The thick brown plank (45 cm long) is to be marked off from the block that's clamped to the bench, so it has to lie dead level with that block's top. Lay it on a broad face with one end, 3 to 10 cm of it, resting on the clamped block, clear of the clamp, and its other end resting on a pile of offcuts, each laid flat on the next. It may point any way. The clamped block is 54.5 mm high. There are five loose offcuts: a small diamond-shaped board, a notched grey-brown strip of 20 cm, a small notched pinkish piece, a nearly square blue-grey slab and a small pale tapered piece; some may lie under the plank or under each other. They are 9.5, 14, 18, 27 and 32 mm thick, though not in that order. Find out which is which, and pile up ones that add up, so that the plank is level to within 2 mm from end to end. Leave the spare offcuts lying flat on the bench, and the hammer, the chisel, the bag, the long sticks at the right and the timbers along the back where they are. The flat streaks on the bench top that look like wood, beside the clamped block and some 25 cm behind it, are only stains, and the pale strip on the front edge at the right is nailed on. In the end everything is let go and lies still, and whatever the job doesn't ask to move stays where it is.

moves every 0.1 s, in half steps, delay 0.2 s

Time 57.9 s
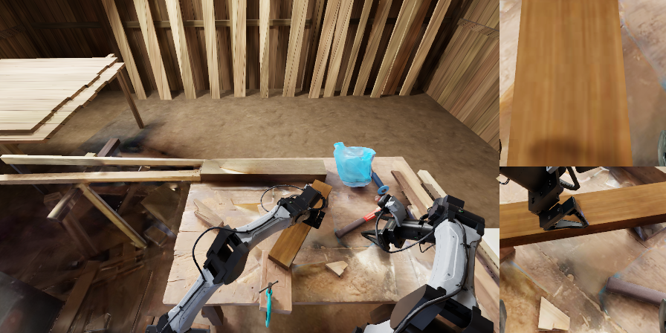C545 R594659342446565553570500571095 L558695378541577550581494442097

L448452473500496517500
L429462458497498522500
L422466448495500524500
L421478446496502525500
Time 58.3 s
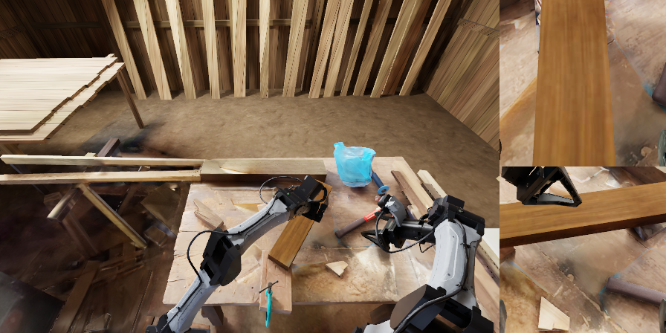C545 R594659342446565553570500571095 L554680375541576550581494442097

L423496449494502526500
L434518457494502529500
L440534465492500530500
L451544474493500528500
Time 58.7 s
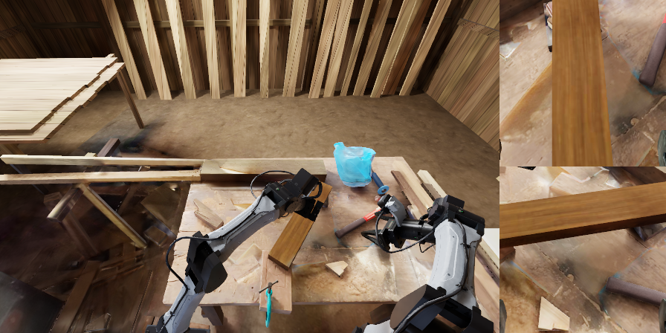C545 R594659342446565553570500571095 L547666368543576549580494440097

L456548480493498528500
L463554487494498526500
L468558494496496525500
L472558496495496524500
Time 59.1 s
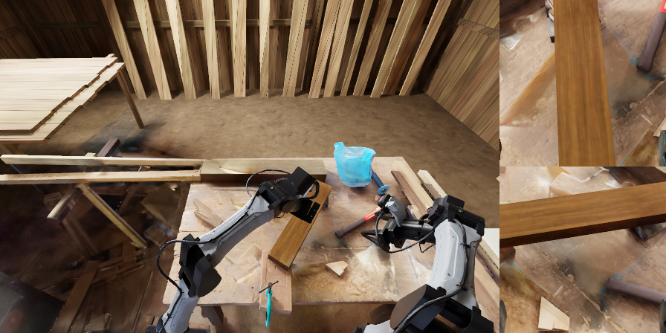C545 R594659342446565553570500571095 L542662364542578547578495438097

L472558496495496524500
L472558496497496522500
L470558497497494522500
L472556498497494522500
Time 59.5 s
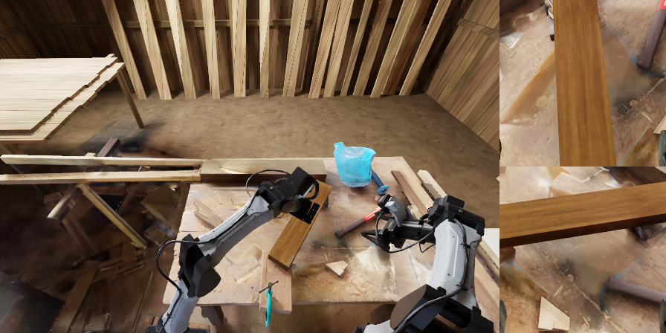C545 R594659342446565553570500571095 L542662363542578546578496437097

L474554499497494522500
L474554499497494522500
L476554501497494522500
L476554501497494522500
L476554501497494522500
L476552501497494522500
L476554501497494522500
L480548503499494518500
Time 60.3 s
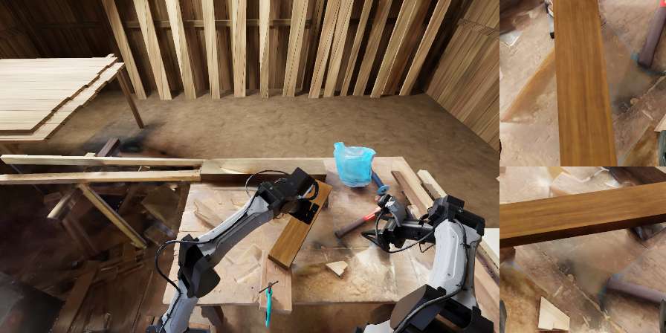C545 R594659342446565553570500571095 L541662363541579546578496437097

L481548504499494518500
L481548504499494518500
L479548505499494518500
L479548505499494518500
L479548505499494518500
L479548505499494518500
L479548505499494518500
L484540505499496516500
L488528504501496512500
